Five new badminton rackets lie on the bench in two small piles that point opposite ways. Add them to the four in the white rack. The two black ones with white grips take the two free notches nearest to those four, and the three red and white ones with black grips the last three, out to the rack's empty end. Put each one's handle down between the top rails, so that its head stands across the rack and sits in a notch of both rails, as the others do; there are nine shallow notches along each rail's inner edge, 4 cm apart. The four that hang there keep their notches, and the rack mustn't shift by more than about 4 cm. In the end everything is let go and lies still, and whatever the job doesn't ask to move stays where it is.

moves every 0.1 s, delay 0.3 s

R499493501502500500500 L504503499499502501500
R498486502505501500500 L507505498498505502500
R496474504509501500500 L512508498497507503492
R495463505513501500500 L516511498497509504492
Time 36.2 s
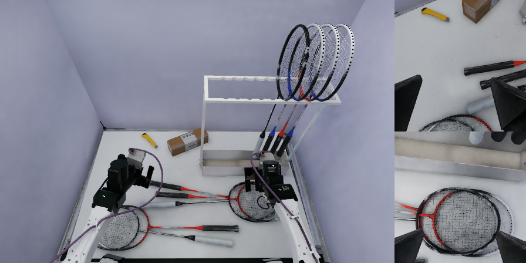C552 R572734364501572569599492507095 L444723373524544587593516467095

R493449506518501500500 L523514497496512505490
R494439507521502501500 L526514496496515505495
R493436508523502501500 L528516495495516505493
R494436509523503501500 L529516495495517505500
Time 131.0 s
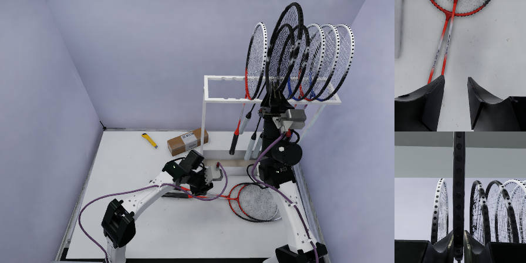C552 R557609380503427569600501496008 L515745358567574506509499400032

R498515513495497500493 L492527513503505507495
R497516515495497500493 L492525512503504506495
R497518518494497499493 L493525512502504506500
R497516517495498499493 L494521511501502505500
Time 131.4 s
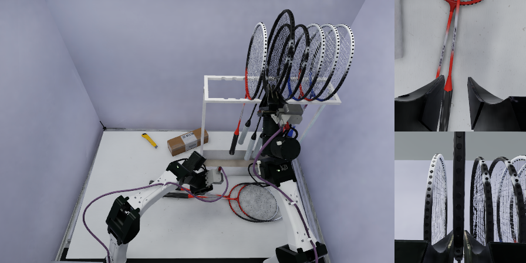C552 R558615385502434575600500497008 L514751360562578506503505400030

R497515515496498499493 L494519510501502504500
R497510511497498500493 L494516510501501504500
R498506508499498500493 L495513509501501503500
R499503506500498500493 L495514509501501503500
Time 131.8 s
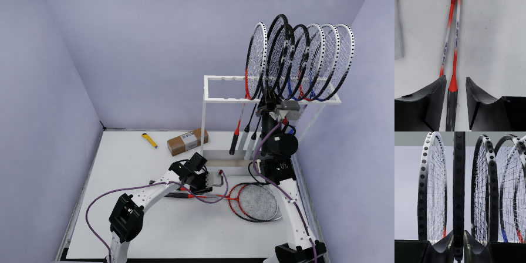C552 R557621390502441581600499498008 L513756362558581506499507400027

R499501505500498500493 L496513509
R500498503 L496512508
R500495502502498501493 L496513508500500502500
R500492500503498501493 L496514508
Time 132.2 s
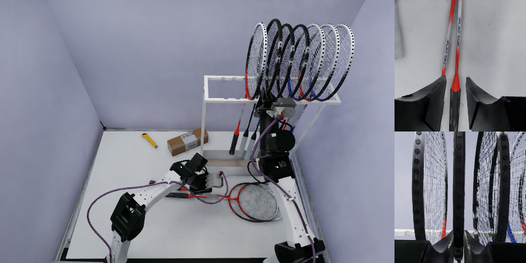C552 R557626393501447585600499498008 L513758363556582506497509400027

R500490499504499501493 L497515508499500502500
R500490498505499501493 L497513507
R500490498505499501493 L497511507
R500491498505499501493 L497507507
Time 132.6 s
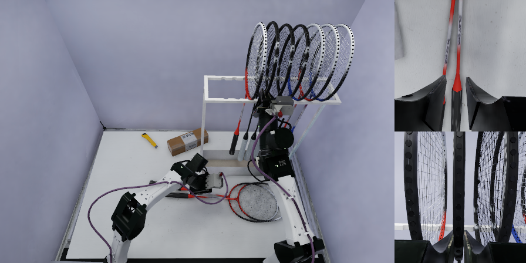C552 R557627395501449586600499498008 L512760363555583506496510401027

R500490498505499501493 L497505507
R500490498505499501493 L497505506
R500490498505499501493 L498504506
R500491497504499501493 L500502504
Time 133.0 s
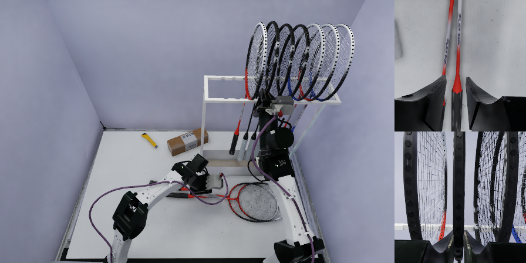C552 R557627395501449586600499498008 L512762363554584505495510401027

R501491496504499501493 L502499502
R501492495503499500493 L503497501
R501492495503500500493 L503496501
R501494496 L502497500
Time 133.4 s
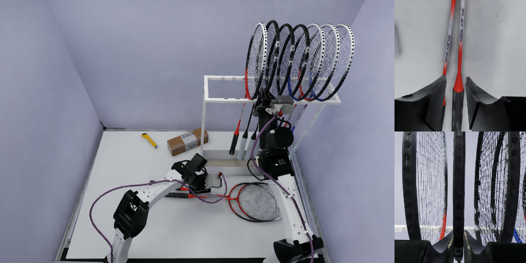C552 R557627396500448585600499499008 L511764365553585505496508400027

R500495496 L502498499
R500497497 L501499499
R500498498
R501499498
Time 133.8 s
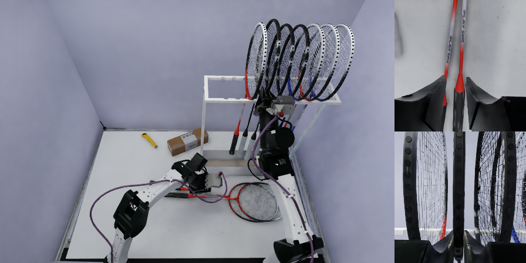C552 R558625395500446584600500499008 L511763365554584506496509400027

hold
hold
hold
R501503500 L503504496499502500500
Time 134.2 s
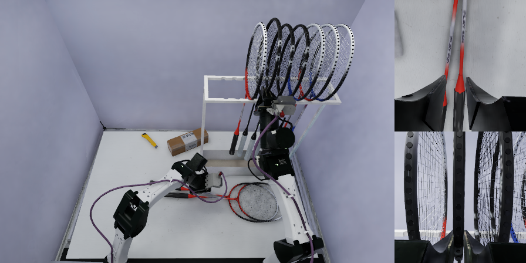C552 R558625395500446584600500499008 L511763365554584506496509400027

R501505501498500500493 L504509494499504501500
R500506501 L507518493498505503500
R500507501 L509528491496506504500
R499508501497500499493 L508537492494504505500
R500508502496500499493 L508537492494504505500
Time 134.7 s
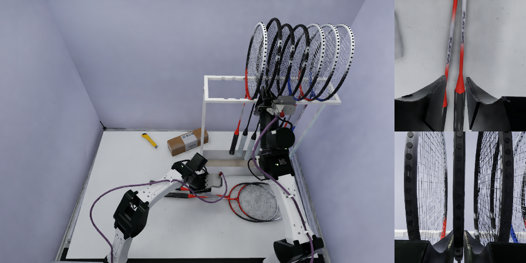C552 R558625395500446584600500499008 L512763365554584505495509401027

R500509502496500499493 L508528493495503504500
R500509502496500499493 L507521495497502503500
R499509502496500499493 L507516496497502502500
R499508501496500499493 L506515495497502502500
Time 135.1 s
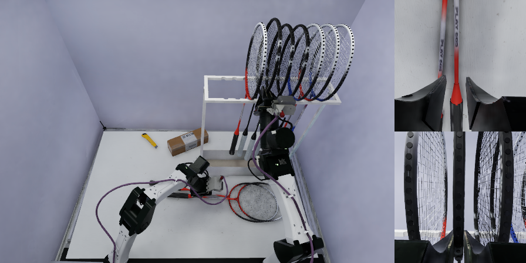C552 R558625395500446584600500499008 L512774364549587498492503400027

R499508501496500499493 L505514495497502502500
R500508501496500499493 L504514494497502503500
R501507501497500499493 L503513493498502502500
R501506500 L503512494498501502500
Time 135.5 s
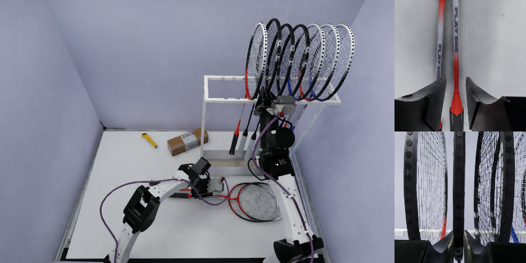C552 R558625395500446584600499499008 L513778365548588497492501400027

R500504499498500500522 L503510493498501502495
R500503499499500500522 L502509494498501502495
R499503500499500500519 L502509494498501502491
R499506504 L502507495498501502494
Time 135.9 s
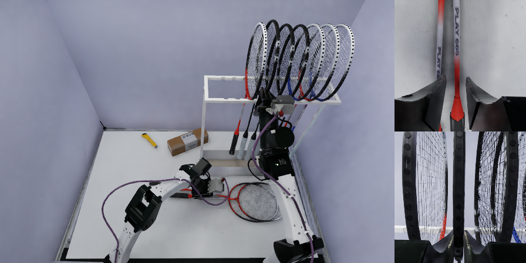C552 R558626395500448585600499499010 L513780365548588496492501400026

R498509507 L502506496498501502491
R499510509 L503505497499501501495
R499508508 L502505496498501502485
R499505506 L501505495498501502488
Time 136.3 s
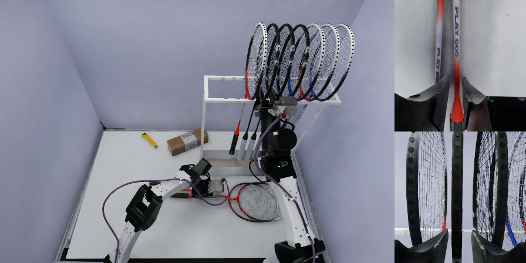C552 R558625393500447585600499499029 L514781365548588496492500400016

R498505505 L501505495498501502494
R499505505 L500505493498501502495
R499504505 L499505493498501502495
R500504504 L499505493
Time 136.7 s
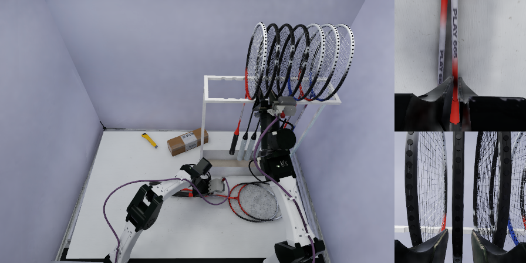C552 R558626394500448585600499499029 L514781366548588496492500400007

R500502503 L499505493
L499505494
L499505494
R500499498 L498505495
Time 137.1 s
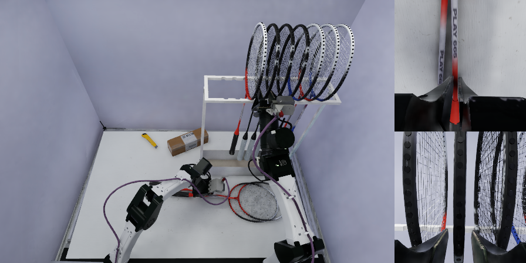C552 R557627395500449586600499499029 L514781366548588496492500400007

R500499498 L497505496
R500499498 L497504497
R501499499 L497505497
R501499499 L497504497
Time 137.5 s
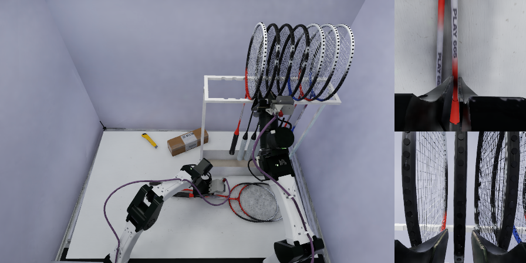C552 R557628395500449586600499499029 L515781365548588496491500400007

R501499499 L497504497
R500499498 L497504497
L497504497
L497504497
L497504497
L498504498
L498504498
L498503498
L498504498
L498503498
L498503498
L498503498
L498503498
L498503498
L498503498
R500498495 L496499496498500502494
R500497491 L494494494497500503494
R501496484501499500500 L493484492496500503494
R501494479 L492474492496499504494
R500494473502498500500 L492460494499499502494
R499492469502497501500 L494447499503499499494
R498493466503497501500 L495435501506499495494
R498492464503497501500 L495424502509498492494
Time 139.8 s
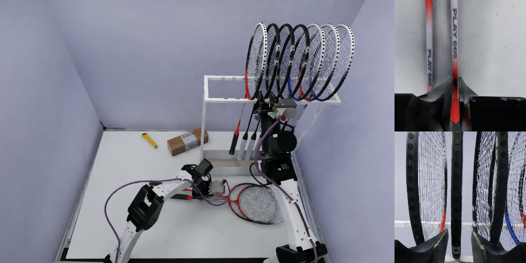C552 R559627390500449586600499499029 L512781361542590489490492401007

R497495477502497500500 L499426507511498490494
R497494477504498501500 L503416510514498485494
R496499489 L509426514515498484494
R494501485503499500500 L510422514515497481494
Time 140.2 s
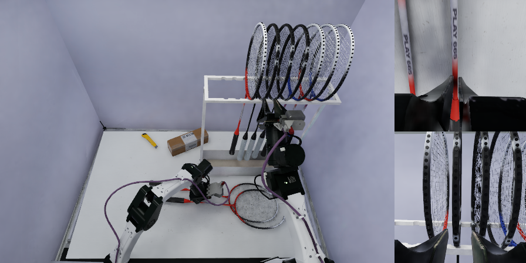C552 R559624378498446584600500502029 L507776355536592483491485402007

R495495477506499501507 L511416514516497478494
R497493480506500501507 L511424514515497479494
R500489484506501501500 L513431514514497481494
R501487481508502501500 L516426514514497478494
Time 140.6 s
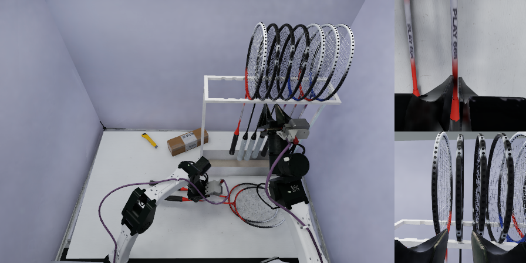C552 R558625373496445584600499504032 L507767355540591486490489401007

R498494490506501501500 L515434514512497480494
R495497482507501501507 L517421515514497475494
R498494486506501501507 L517424515515497476494
R498494491505501501500 L516428516514497477494
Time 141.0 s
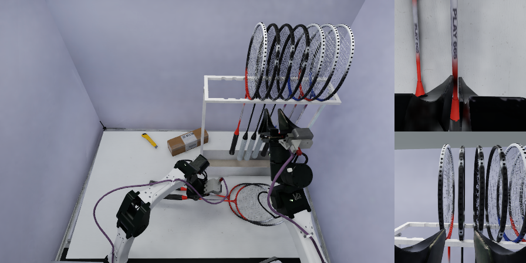C552 R557623366496441581600500505036 L507762354543589489490493401007

R499492485507502501500 L517421518516496474494
R498495490506502501500 L516428518515496476494
R497498493504501500500 L515433519515497477494
R501495497504502501500 L514436520514497479494
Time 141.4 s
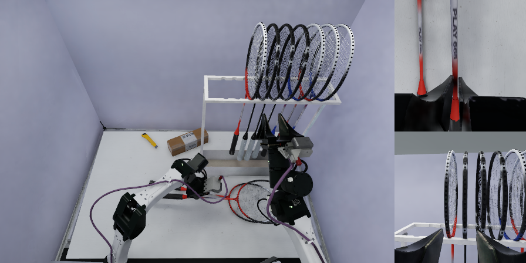C552 R556623361496437578600500506042 L508755353549587491491495401007

R498496489505501501506 L516425521516497475494
R497498491504501501506 L515427521516496476494
R496499494504501500500 L515428521516496476494
R500495498503502501500 L513431520516497478494
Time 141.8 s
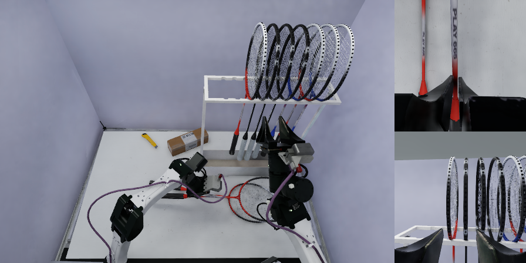C552 R556622359496435576600500506044 L509753353552585492491496400007

R497498491505501501500 L515422519517497475494
R495500493504501500500 L514426519516497476494
R495500494503501500500 L513427519516497476494
R500495498503502501500 L511431518515497478494
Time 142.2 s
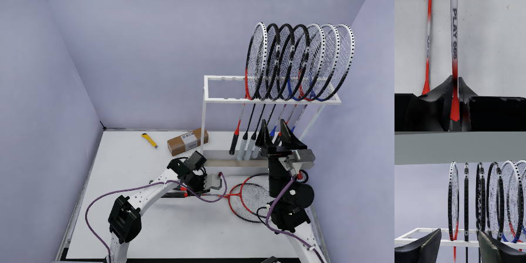C552 R555622356496433574600501506048 L510750354556583494492498400007

R500497501 L510435518514498479494
R495499492504501501507 L513423519516497475494
R495500492504500500507 L513424519517497475494
R495500494503500500505 L513427518517498477494
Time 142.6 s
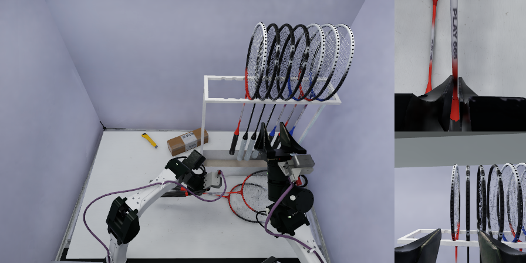C552 R555622353496431572600501506048 L511747354559580496493500400007

R498498486505501500500 L515422515517498476494
R498498488505501501500 L513433513515499479494
R494500480507500501500 L515423515517498475494
R497497486506501501500 L513426514517498477494
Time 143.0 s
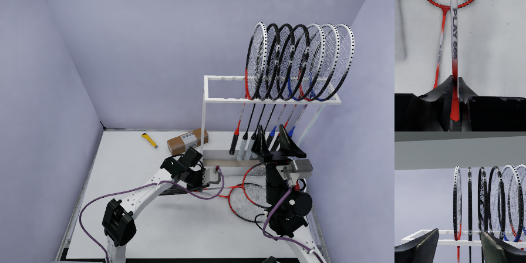C552 R554622351496429570600501506055 L512739356567575500495504400007

R498498492504501500500 L511429513516499479494
R497498487505501500500 L511423513517499476494
R496500491503501500500 L509430513516499479494
R492501482505500500500 L511418514518498475494
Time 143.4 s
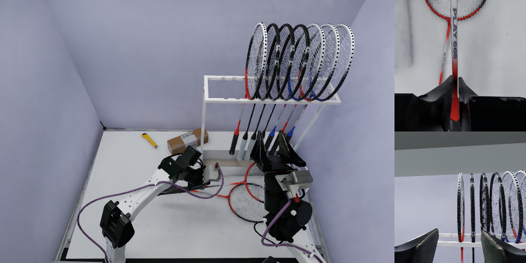C552 R552622345496425566600501508055 L515734357572569503497507400007

R496499488504501500500 L509422512517498477494
R497500493503501500500 L508427511516499479494
R496500489505502500500 L509420511518499476494
R494501492503501500500 L508426511517499478494
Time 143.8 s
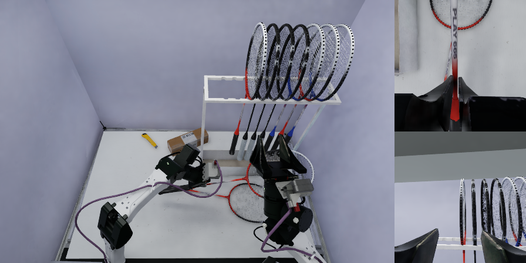C552 R550622340495422563600502510055 L516729358577564505499510400007

R493502495 L506428511517499479494
R498500500 L504433508516499482494
R495501492503501500500 L505424509517499478494
R493502492 L504427508516499480494
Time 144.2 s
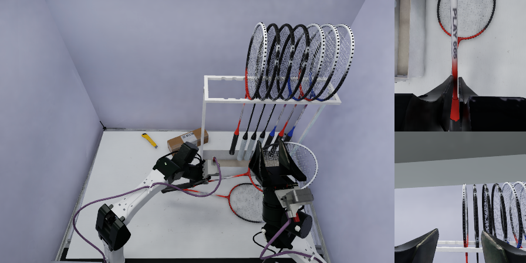C552 R550622336496420560599502510055 L518724359581558508500512401007

R489502483505499499500 L506414509519499475494
R493501489504501499500 L504418508518499477494
R495500494503501499500 L503422507518499479494
R498500500 L501430505517500482494
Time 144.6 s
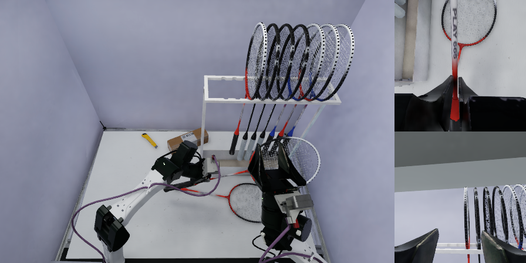C552 R549622333496418557599503511055 L519721360584554509502513401007

R494500491503501499500 L502421506518500478494
R491502493 L502423506517500479494
R490503496 L501425505517499480494
R491502491503501499500 L501415504519499477494
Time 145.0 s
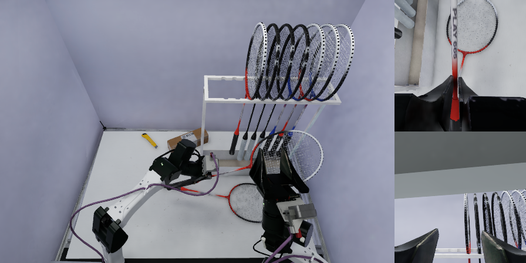C552 R550620329497416553599504511055 L521717360587549510503515401007

R492502493 L500418504519499478494
R490503495 L500421503518500480494
R494503501500502498500 L498428502517500482494
R489503492502501498500 L498419502518500479494
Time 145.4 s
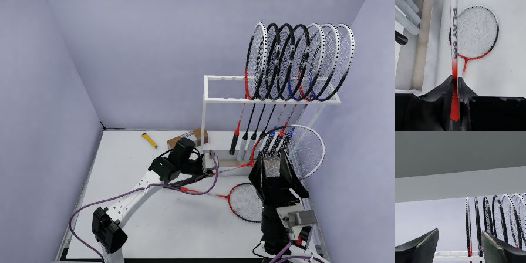C552 R548620325496414550599504514055 L522712361590543512505517402007

R487504494501500497500 L498420503518499479494
R487504496501500497500 L497422503519499480494
R491503502500502497500 L495426501518499482494
R487503493502501497500 L496415500520500479494
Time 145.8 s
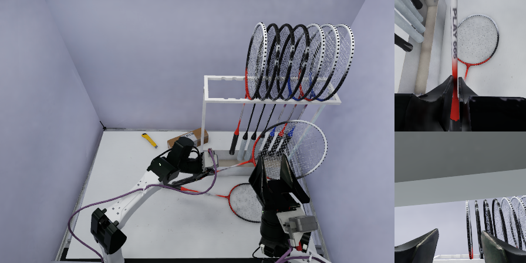C552 R547620322497412548599505515055 L523709361592539512505518402007

R485503494501500496500 L496418500519500479494
R485504497501500496500 L495421500518500480494
R488504502500502496500 L493425499518499482494
R487504504500502496500 L492429499517499484494
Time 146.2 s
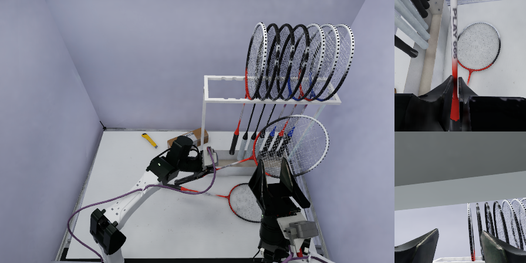C552 R547620319498411546599506516055 L525705362593534513506520402007

R481503494502500496500 L493415497520499479494
R480503495502500495500 L493417497519499480494
R481504496501499495500 L494420497519500481494
R483502490503500496500 L495418496519501479494
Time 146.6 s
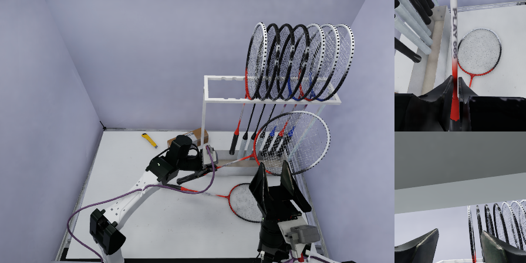C552 R548619318500410545599507515055 L525703362594531513507521402007

R481499481505498498500 L497413496520502476495
R482498482505498498500 L496419497519501478494
R485499490504500497500 L495426496518500481494
R484497487505501497500 L494420493519500479494
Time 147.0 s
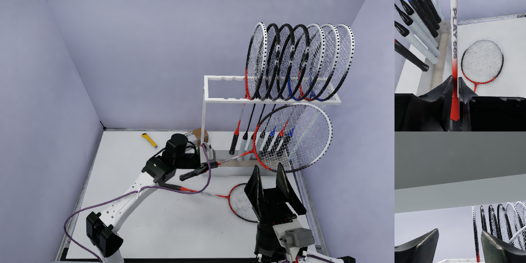C552 R544620315497410543598506518055 L525694362597521514508525404007

R488497488505500498500 L492425492518500481494
R484495483506498498500 L492414489520501478494
R487495488505499498500 L490421489519501480494
R490495491504499498500 L489428490518500483494
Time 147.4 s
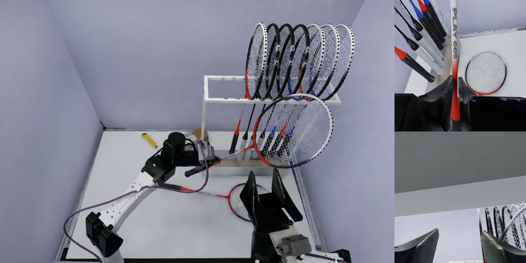C552 R540620312496409541598505520055 L527687363598511513509528405007

R490494488505499498500 L488420488520501480494
R492493489504499499500 L488425489518500481494
R492494490504499499500 L487428489517499483495
R494494494504500499500 L486435490516498485494
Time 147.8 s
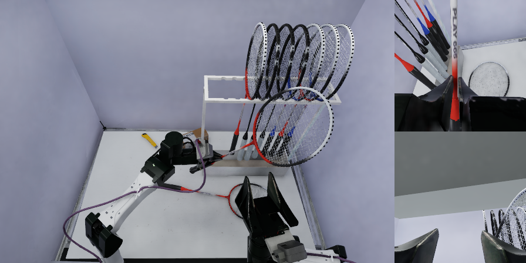C552 R538620310495408540598503521055 L528682362599504511509531405007

R493493492504499499500 L485425486519499481494
R494493493503499499500 L485426486519499482494
R494493493503499499500 L485429486518499483494
R492493492503498499500 L484423483519500481495
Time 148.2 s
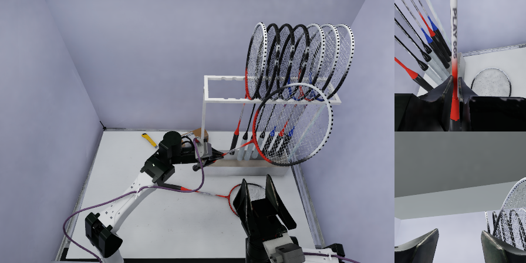C552 R536620308494408539598503522055 L528678362600499510510533406007

R493492493503499499500 L484429485518500482494
R494492493503499500500 L484430485517499483494
R496492494503499500500 L483426482519500481494
R497493495503499500500 L483431484518499483494
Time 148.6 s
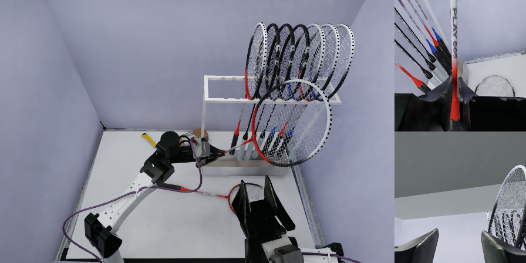C552 R535621307493408538597502523055 L529672361599492507510537408007

R498493495503499500500 L482427481519500481494
R498493495 L482433483518499483494
R498494496 L481431482518499482494
R497496497 L481432481518499482494
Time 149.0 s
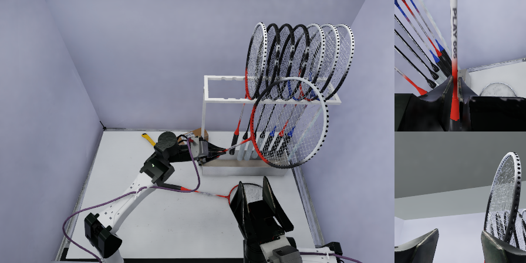C552 R534620307493408538597502523055 L529668359599486504509540409007

R496499499 L480433480518499482494
R496500500 L480435480518500483494
R497501500 L480438479517500483494
R497501500 L480440480517499484494
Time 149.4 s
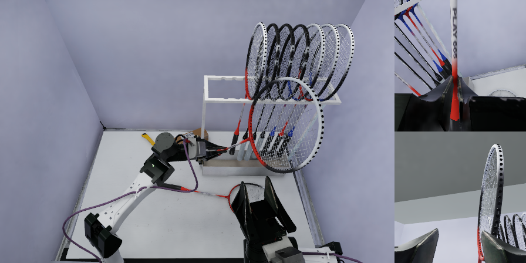C552 R535618306494407535597503524055 L529663358598479500510545411007

R498501501 L480442480516499484494
L481446482515498486494
L481448482514498486494
L482451482513498486495
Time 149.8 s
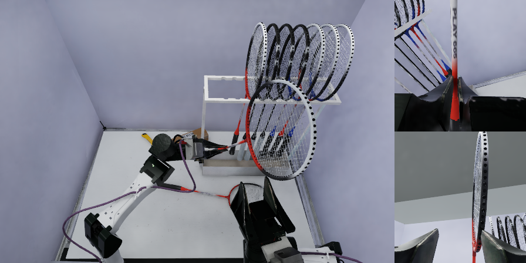C552 R534618306493407535597502524055 L529658356597474496510549414007

L482452483512498487494
L482455484511498488495
L483458486510497489495
L483459487510497489495
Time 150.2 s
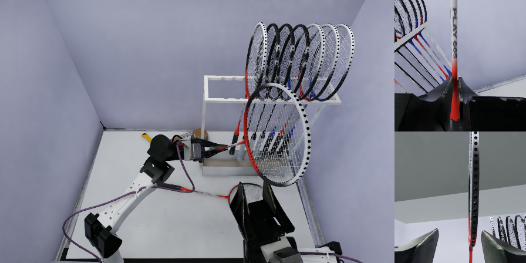C552 R534618306492407535597501524055 L528655355596471494510552415007

L483459487509497489495
L483459487509497489495
L484462488509497490495
L486466490508496491495
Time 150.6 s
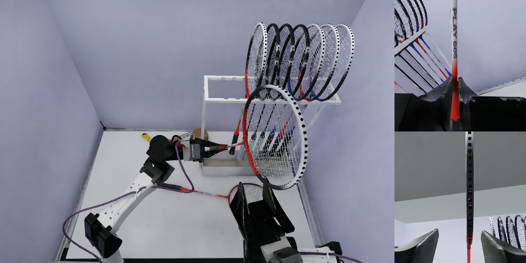C552 R534618306492407535597501524055 L528655354595470492510553416007

L490475495505497494495
L495488501502497497495
L501501507
L504510510496498502495
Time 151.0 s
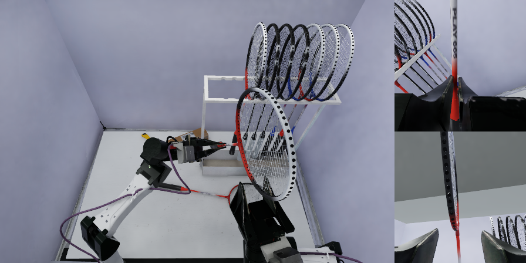C552 R534618306492407535597501524055 L524645350592463490516559421007

L505512510496499502495
L505513508496500503495
L505513507497500503495
L505513507497500503495
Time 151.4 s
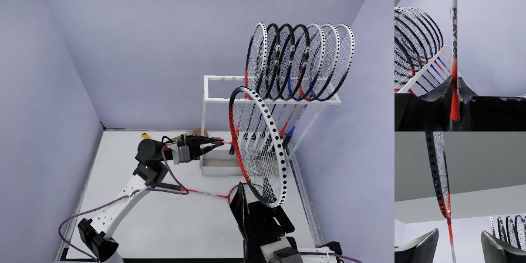C552 R534618306492407535597501524055 L523641350591460492519560422007

L506512506497500503495
L506512506497500502495
L505510505
L504508504
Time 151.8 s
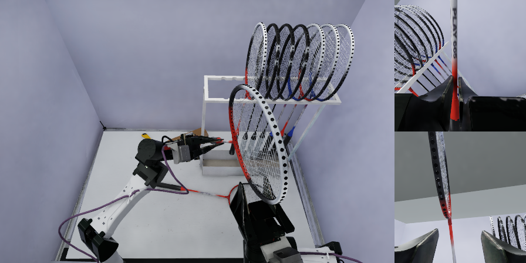C552 R534618306492407535597501524055 L523642350592461492519559422007

L503503501
L500499499
L499497497
L499497497
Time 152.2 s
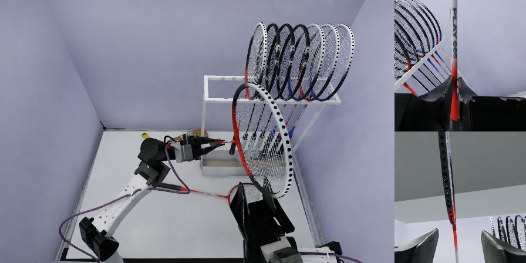C552 R534618306492407535597501524055 L524645352593463493518558420007

L499497497
L499497497
L499496497
L499497497
L499496497
L499496497
R490496502499500494500 L499496498
R479493505498500488500 L498496498
R478482509498500488500 L498496498
R482472512498500490500 L498497498
R488467514498500495491 L499497498
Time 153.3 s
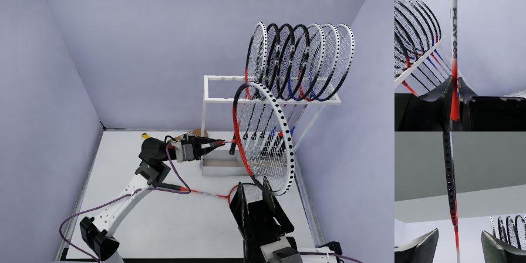C552 R532618306489407535597498524055 L524646352593463494518557420007

R492468513499500497491 L499497498
R495474510499500499484 L499498498
R498479508500500500490 L499498499
R498487504500499499476 L499498499
